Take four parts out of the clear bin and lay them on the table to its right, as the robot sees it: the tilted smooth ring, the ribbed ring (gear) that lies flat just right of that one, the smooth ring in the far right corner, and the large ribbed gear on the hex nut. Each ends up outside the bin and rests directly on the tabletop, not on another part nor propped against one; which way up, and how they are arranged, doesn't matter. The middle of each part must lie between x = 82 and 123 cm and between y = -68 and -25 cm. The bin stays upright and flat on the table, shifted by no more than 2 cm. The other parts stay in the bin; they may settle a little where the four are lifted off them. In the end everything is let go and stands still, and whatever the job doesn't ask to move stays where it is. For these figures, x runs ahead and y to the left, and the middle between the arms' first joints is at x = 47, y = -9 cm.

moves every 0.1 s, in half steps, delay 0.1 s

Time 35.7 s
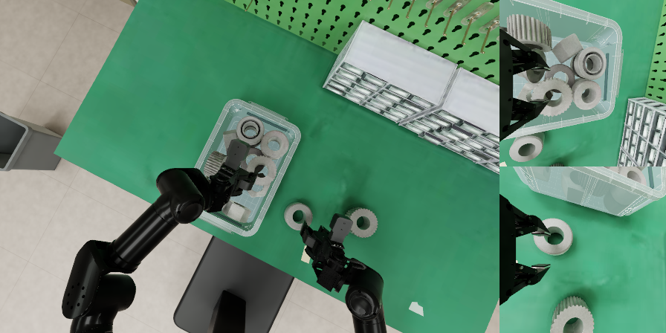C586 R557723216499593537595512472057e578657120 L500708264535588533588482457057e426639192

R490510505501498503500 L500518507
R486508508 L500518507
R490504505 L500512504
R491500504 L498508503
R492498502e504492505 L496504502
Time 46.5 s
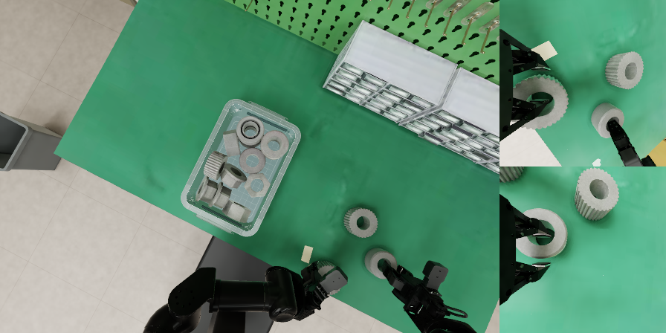C586 R633735179503594533596506473051e607641093 L569736173548586517562480424056e460664172

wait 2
R499472490 L485474498
R498444480 L468446499503502499500
R508422475500500500509 L460424532510510499500
R514414469500500500509 L459420559515518502500
R522418471501500498522 L460420588521518504500
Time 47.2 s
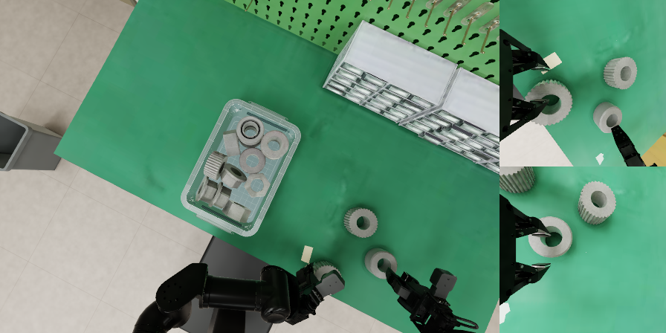C586 R632723173503595532596506473058e610637088 L561726178547587517557485419056e454660177

R527424475501500498518 L462420592523520505500
R527430475501500498527 L461424591523520505500
R526430476503500499519 L461424591523520505500
R526430476503500499527 L461424591521522504505
R525432475501500498519 L461424591521522504505
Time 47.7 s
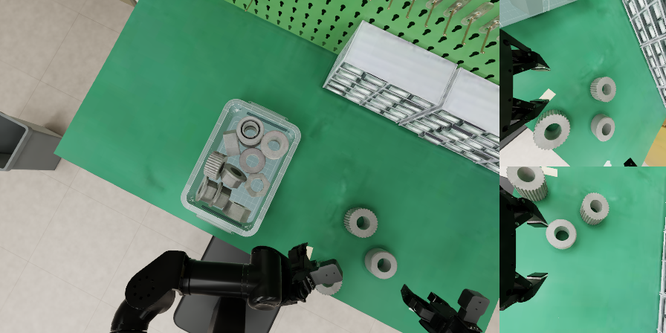C586 R638706167503595532596506473094e613629081 L550709200546586524541503409058e446646189

R516456486501500498512 L465434580521516504505
R507480497 L472444565517514503500
R499496502 L476456546512514503500
L477462549512512503500
L477466545512512503500
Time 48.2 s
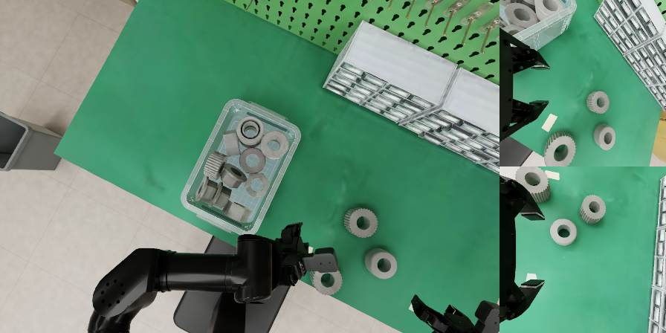C586 R641701165504594533596505473106e615626078 L542697216546584529529517406062e440634195

L476472546512510503500
L476476546512510503500
L475484548511512505500
L474488550511512505500
L474494550510510504500e478488501
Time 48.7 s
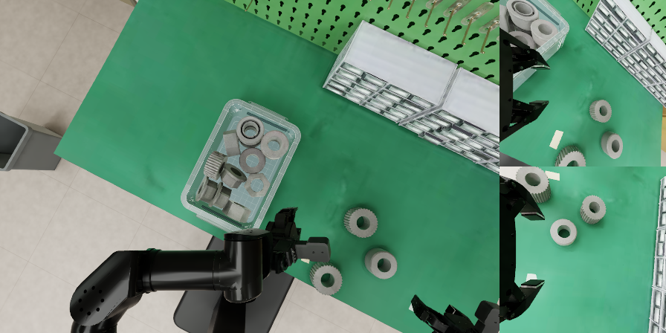C586 R641701165504594533596505473106e615626078 L536693229547582533519527406062e435627197

L472500549510510504500e477492500
Re503488499 L474508547508508502500
Re503486499 L472514549508508502500
R505500496 L470518552510508504500
R505498496 L469520554510506504500
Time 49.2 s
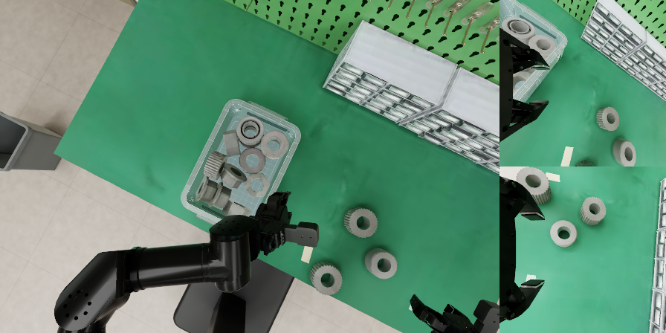C586 R640701166503594533596506474106e615625078 L530694241548580535510535407062e430625197

R504500498 L470522552508506502500
L470522552507506504500
L468522553507506504500
L469520554508506502500
L468522553508506502500
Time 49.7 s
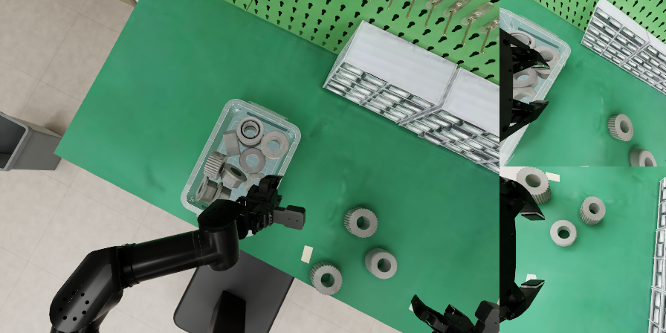C586 R640701165503594533596506473106e615624078 L524699254549579537503541409062e428624197

L468524553507506504500
L468524553507506504500
L469522554508506502500
L481516531
L487520525503502502500
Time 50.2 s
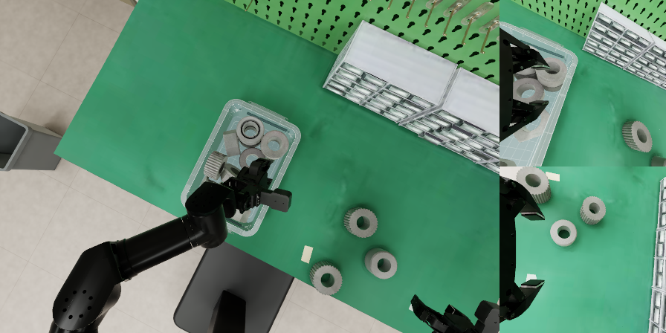C586 R640701165503594533596506473106e615624078 L517703266549578539497546411062e427625197

L493518526503504502500
L488520530503502502500
L490514520
L497516512
L504516509502502501500
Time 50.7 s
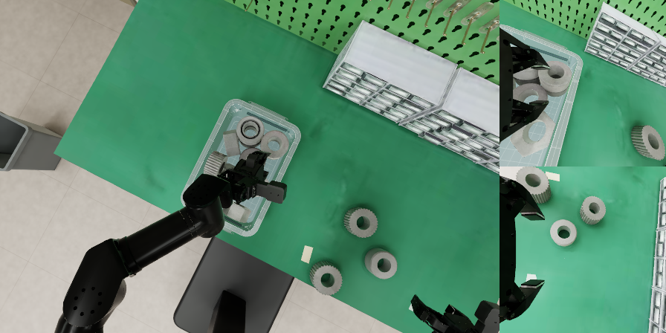C586 R640701165504594533596506473106e615624078 L516707271550577540495548413062e430627197

Re502488501 L505516510
Re503488499 L504516509
L503514511
L502514508
L502514508
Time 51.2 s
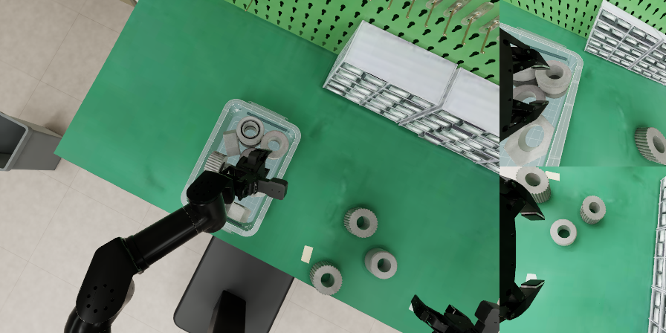C586 R640701165504594533596505473106e615623078 L517710273550577540494549413062e433629196

L501510505
L501504503
hold
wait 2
L510520506502500501500
L519536511503498502500
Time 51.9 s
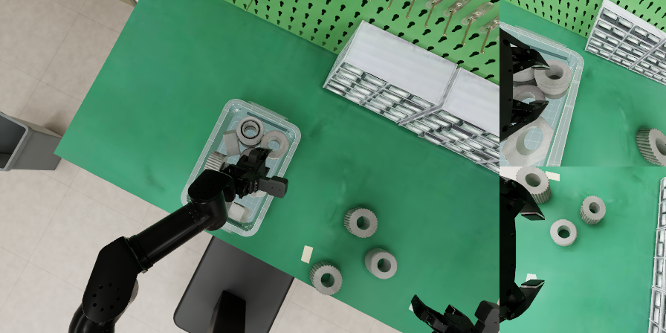C586 R640701165504594533596506473106e615623078 L518711275549577541494549413062e436631196

L515534507
L512526507
L511524513
L513524510
L507520507
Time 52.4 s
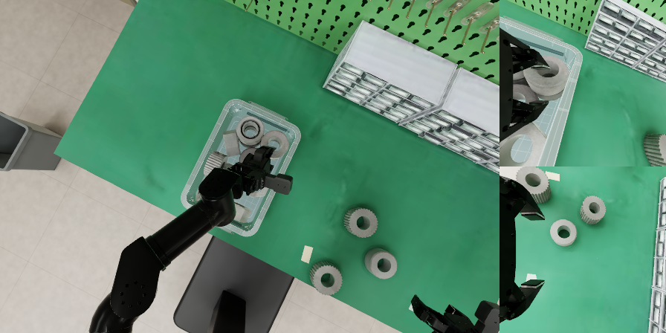C586 R640701165504594533596506473106e615623078 L522719277549577541494550414062e445635195

L505514508
L507512507
L507512507
L507512507
L505512508
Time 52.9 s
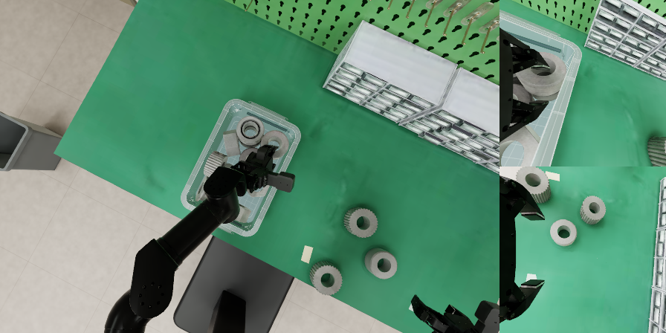C586 R640701165504594533596506473106e615623078 L523722279548577542494550414062e451638193

L504508505
L501504503500498500460
L500500500500498500460
L500500500501500498460
L503500499501500498460
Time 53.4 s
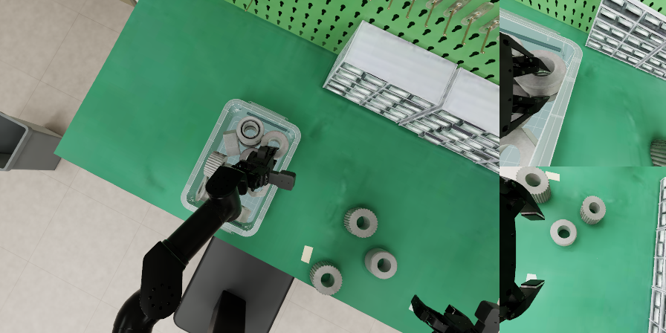C586 R640701165504594533596506473106e615623078 L524723279548577542495550414043e455639192

L501500498500500500460
L501500498500500500460
hold
hold
L499468497
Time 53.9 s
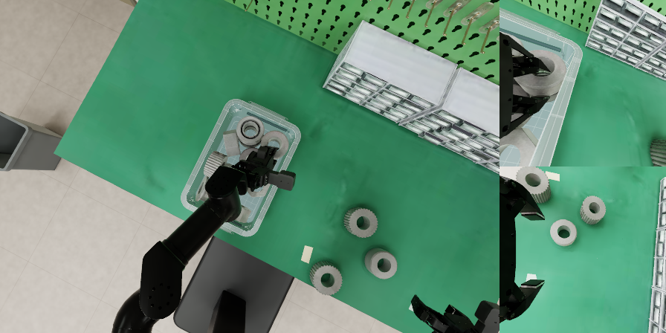C586 R640701165504594533596506473106e615623078 L524723279548577542495550414043e452637193

L497434493
L499404495501502498462
L505392491502502497469
L508430495502502497469
L509470496501502498469
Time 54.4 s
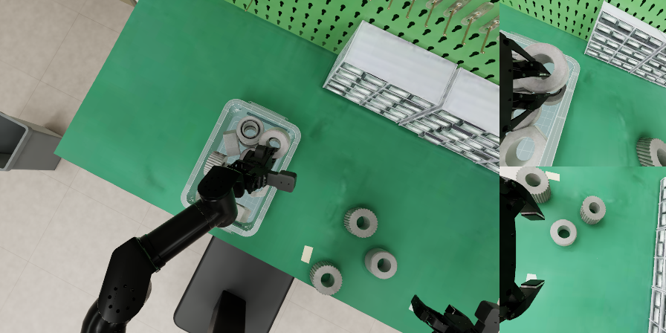C586 R640701165504594533596506473106e615623078 L521705279548577543496550414032e441629197

L508496495
L508498495
L508498495
L507498497
L504498498
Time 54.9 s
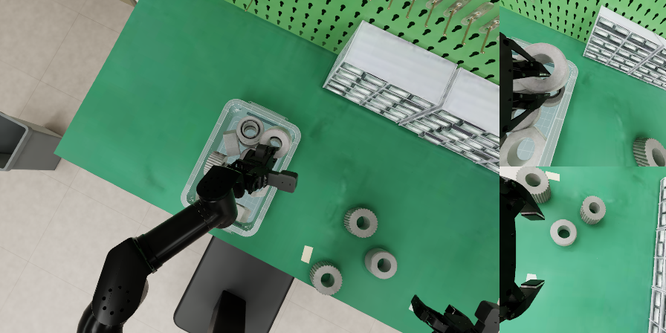C586 R640701165504594533596506473106e615623078 L522705278548577542496550414032e440628197

L504498498
L504498498
L507498497
L507498497
L504498498
L504498498
L504498498
L504498498
L504498498
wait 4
R490502505 L500472488496502502490
R480506509 L500444477491500506490
R480504509 L504448486495500504490
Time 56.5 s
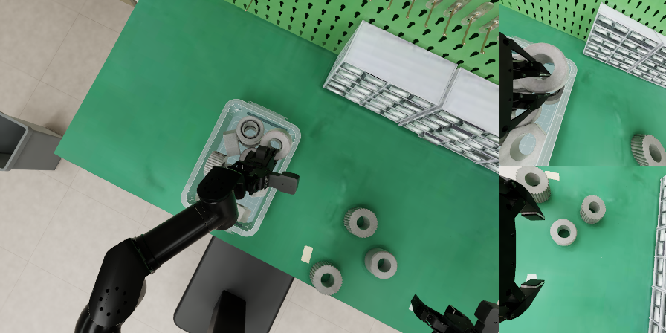C586 R639701166504594532596505473106e615623078 L522701275546580539494547412032e440625198

R478504513501498503494 L513464475495502504490
R476504516501500503494 L509478454489500510490
R470508519501500503492 L518478443489502510490
R468508518502498501495 L523484444490502508490
R468508518502498501494 L522494441489502507490
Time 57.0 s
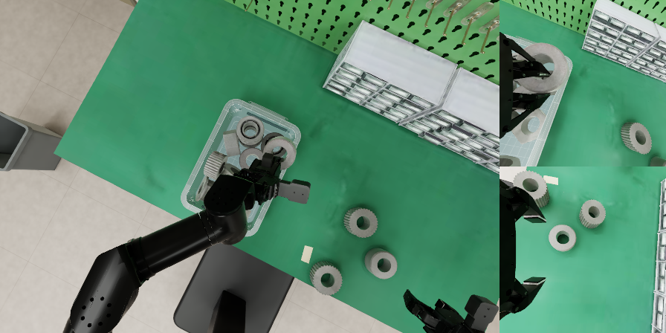C586 R634703169503594533596506473098e615625080 L525695265540586533491539408032e439619199

R468508518 L522494441488502509490
R468508518502500501494 L521492443489502510490
R467506520 L523490444490502508490
R466508517501498503494 L522492441490500508490
R468508518 L521492443490500508490
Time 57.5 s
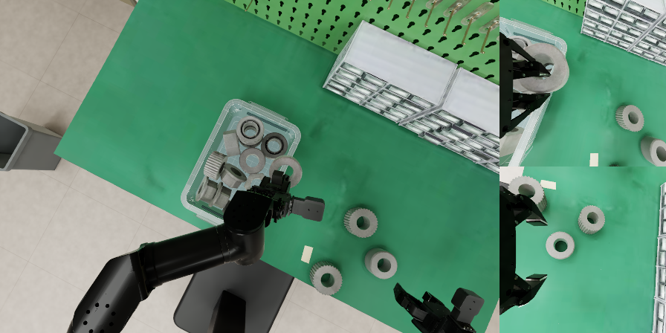C586 R627704172503594533596507473090e614627082 L528694250532592523489528405032e444616199

R468506518502498501494 L526494443490502508490
R467506520 L523496444490502508490
R468508518502500501494 L524502442490502508490e525510497
R468508518 L521508443489500507490e526516495
R466508517501498503494 L522520441490500505490
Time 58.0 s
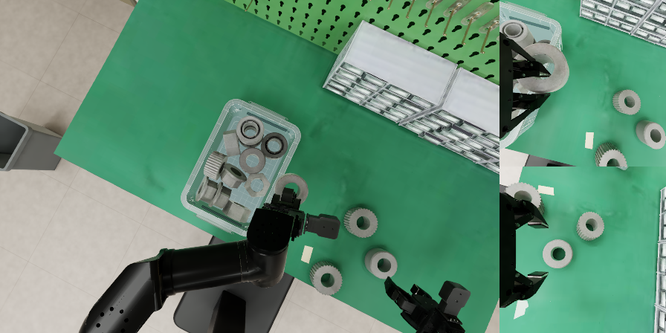C586 R621706176503594534596507472083e613629084 L533694238526595516486520403032e450615199

R465506519501498503495 L520526444491500506490
R468506518502500501494 L519534450491502506490
R466508517 L515540456492500505490
R466508517499498502494 L509546466492498505490
R466508517 L507550469494498506490
